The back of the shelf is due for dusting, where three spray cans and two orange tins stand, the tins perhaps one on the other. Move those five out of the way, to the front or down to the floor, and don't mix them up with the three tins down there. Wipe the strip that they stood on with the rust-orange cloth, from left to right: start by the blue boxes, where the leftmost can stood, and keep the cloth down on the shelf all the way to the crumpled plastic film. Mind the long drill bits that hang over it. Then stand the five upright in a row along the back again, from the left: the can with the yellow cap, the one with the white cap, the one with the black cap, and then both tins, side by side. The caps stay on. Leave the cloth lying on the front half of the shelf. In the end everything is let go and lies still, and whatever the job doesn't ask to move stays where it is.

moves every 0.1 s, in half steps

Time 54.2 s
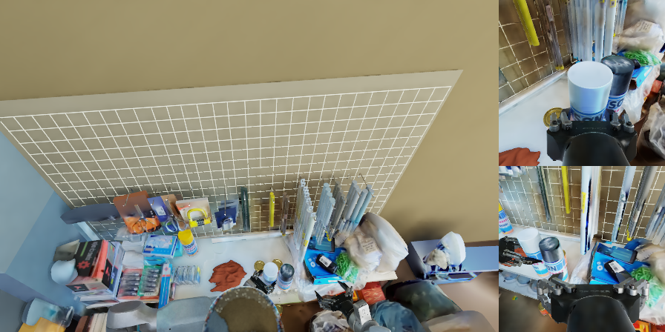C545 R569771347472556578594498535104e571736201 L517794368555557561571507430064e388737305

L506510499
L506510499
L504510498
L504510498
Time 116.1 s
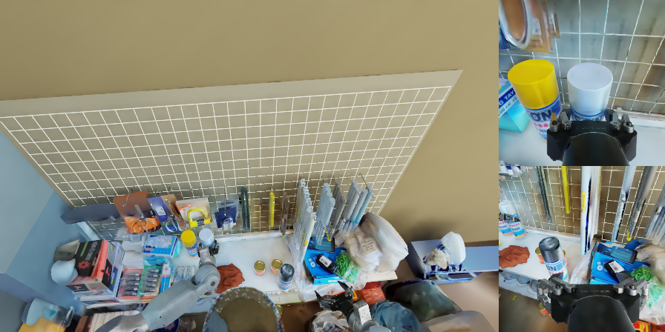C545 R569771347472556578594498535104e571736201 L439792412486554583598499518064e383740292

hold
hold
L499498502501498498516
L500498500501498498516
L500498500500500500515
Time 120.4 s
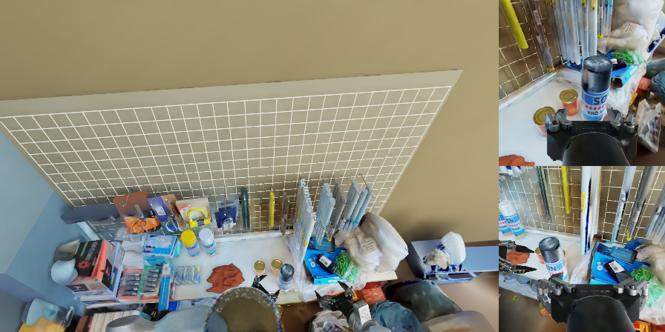C545 R569771347472556578594498535104e571736201 L520792359559556559567507426079e388743296

L516502493499506502500e505488525
L512502495e504484529
L511498499502504501500
L512502495502506501500
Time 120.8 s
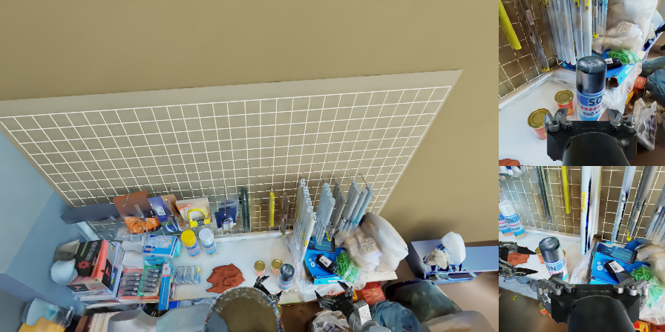C545 R569771347472556578594498535104e571736201 L522792358560557557565507424079e389741300

L514502496
L511500496
L505500497e502488517
Le499486517
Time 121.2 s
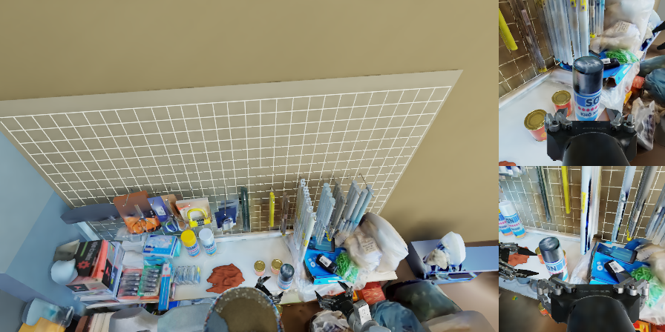C545 R569771347472556578594498535104e571736201 L523793358560557556564507423079e390741301

hold
hold
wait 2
L521508518500502500506
L536516532500502500506
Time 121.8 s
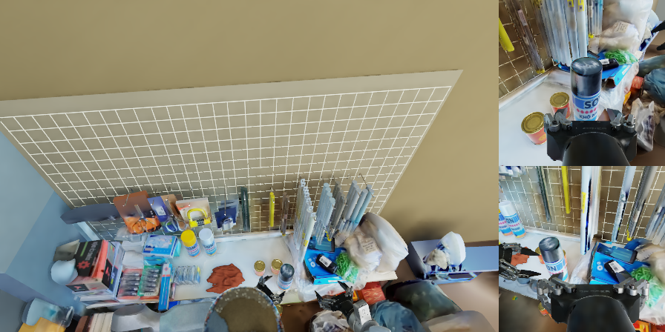C545 R569771347472556578594498535104e571736201 L526793359561557555563507423082e392741304

L532516537500502500505
L523514532
L521508528
L519506521e522494526
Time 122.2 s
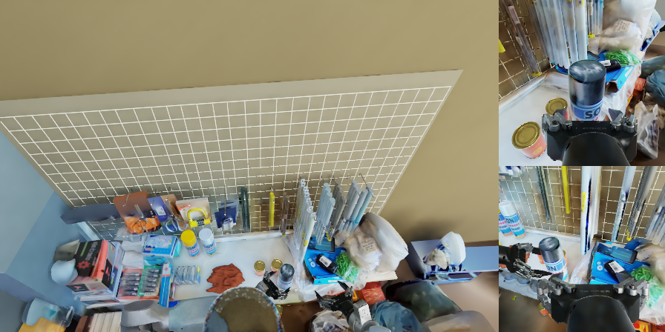C545 R569771347472556578594498535104e571736201 L532796364562557555562507422085e397742308

L513504519e517490527
L508504515
L507504511
L508504509
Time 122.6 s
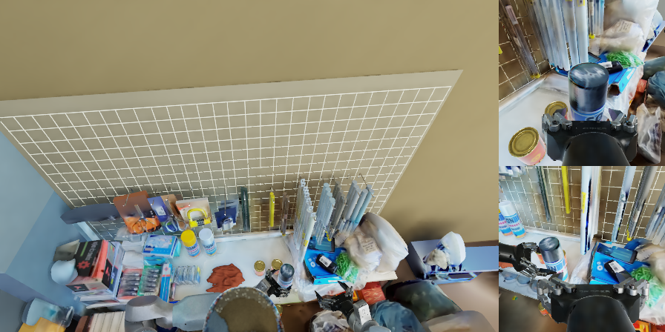C545 R569771347472556578594498535104e571736201 L533796366562557555562507422085e399741311

L508504509
L508504509
L507504511e510490519
L505502509e507486519
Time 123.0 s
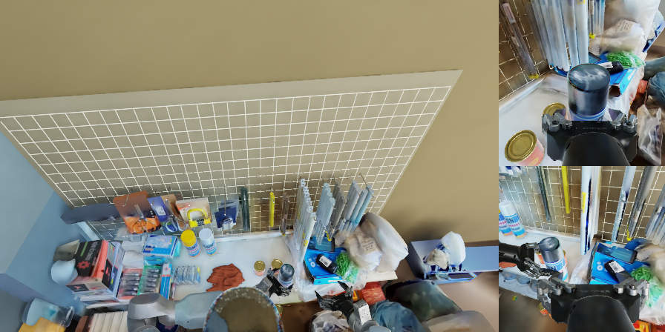C545 R569771347472556578594498535104e571736201 L535797368562557555562507422085e401741313

L502500507
hold
hold
hold
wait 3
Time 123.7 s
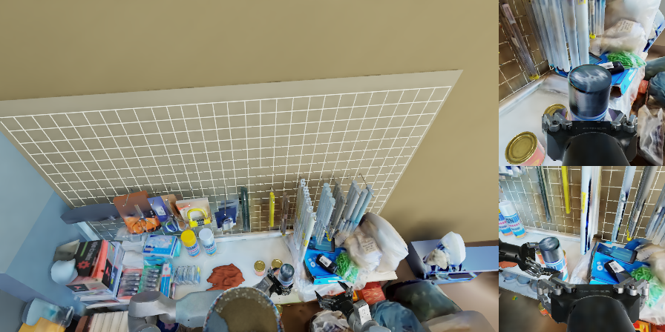C545 R569771347472556578594498535104e571736201 L535797368561557555562507422086e402740314

L500500500500500500460
L500500500500500500460
L500500500500500500460
L500500500500500500460
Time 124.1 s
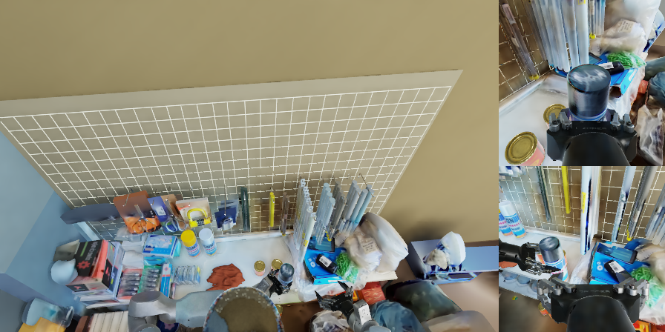C545 R569771347472556578594498535104e571736201 L535797368562557555562507422067e402740314

L500500500500500500460
L500500500500500500460
L500484497
L500466497
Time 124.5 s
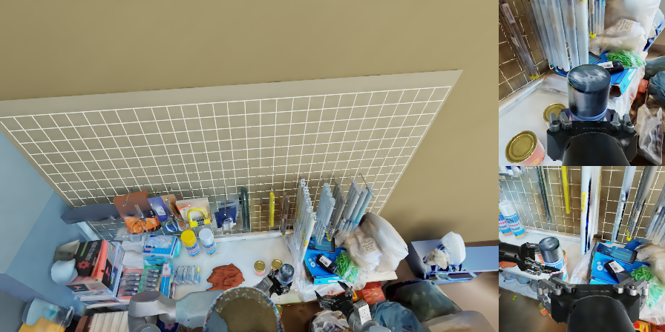C545 R569771347472556578594498535104e571736201 L535796367561558554562507422067e401739314

L503434497
L503412500
L493394502503496497490
L481388505503492497490
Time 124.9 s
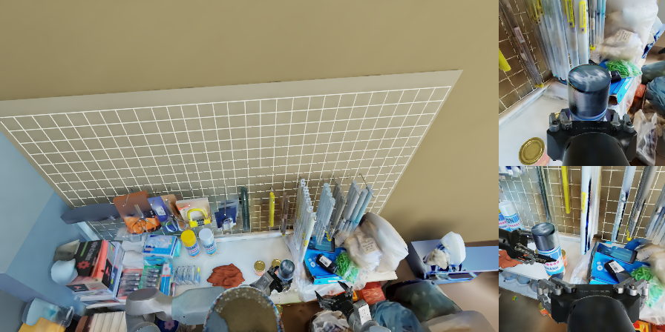C545 R569771347472556578594498535104e571736201 L534784366560559555563507423067e400737316

L459420518504484495490e475470508
L444460526502478494490e470474498
L430490530503476497490
L460492516503486497490
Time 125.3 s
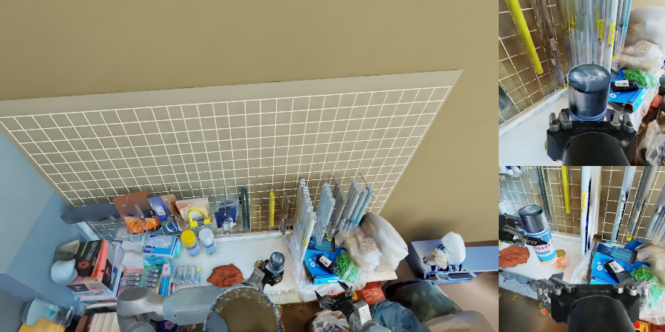C545 R569771347472556578594498535104e571736201 L523775372552556564574507434067e394733315

L460492514500486497490
L444490524501478496490e479492488
L429492532503474497490e473492483
L460494516501486498490
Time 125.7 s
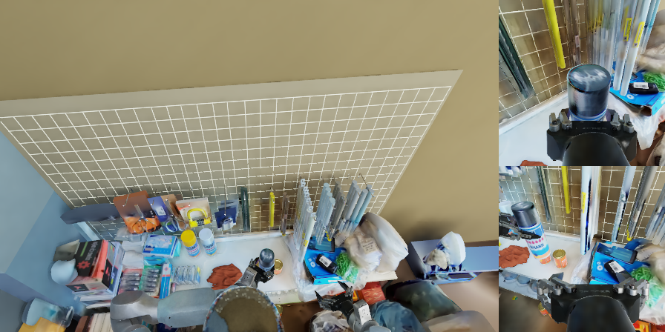C545 R569771347472556578594498535104e571736201 L512775376544556571583506444067e391732312

L460492516500486497490
L444490524501478496490
L428492531503474497490
L433494527501476496490
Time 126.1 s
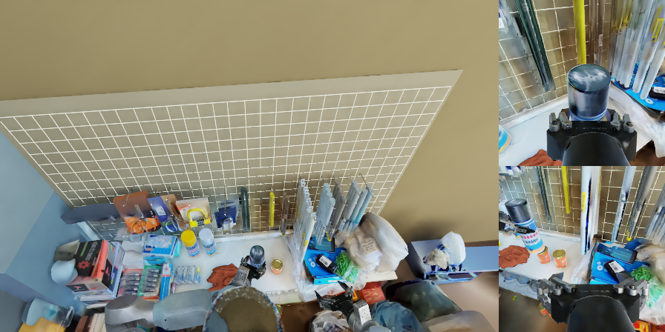C545 R569771347472556578594498535104e571736201 L501775380534555576590505457067e388733308

L432492529501474496490
L430492530501474496490
L460492516501486498490
L459498521501484498490e498518477
